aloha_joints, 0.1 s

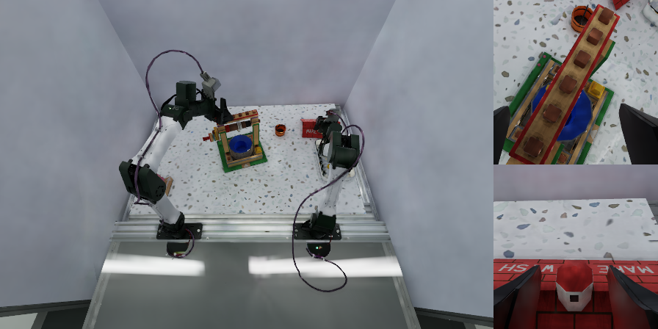R joints -14 131 66 65 -12 -1, 579 -412 81, 100 -4 1, -4 -100 2, 52. L joints -18 96 99 -34 29 4, 419 86 307, 57 -70 -43, -70 -69 19, 85. Camera -208 -47 932, 51 5 -86, 1 -100 -5
[-0.317, 1.679, 1.729, -0.589, 0.510, 0.064, 0.99, -0.241, 2.290, 1.151, 1.136, -0.209, -0.012, 0.60]

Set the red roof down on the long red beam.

[-0.317, 1.679, 1.729, -0.589, 0.510, 0.064, 1.00, -0.241, 2.290, 1.151, 1.137, -0.208, -0.013, 0.11]
